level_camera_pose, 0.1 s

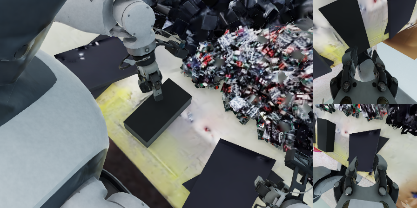R 279 839 164, -2 80 59, 87 31 -39, 45. L -4 828 419, 22 89 -39, 45 -45 -77, 39. Camera 987, 0 91 42, 100 0 0
R570710291498580559587531461045 L499707355522589461545455423039

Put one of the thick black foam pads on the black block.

R570713289491584554586534461044 L507711341529588463544453423038
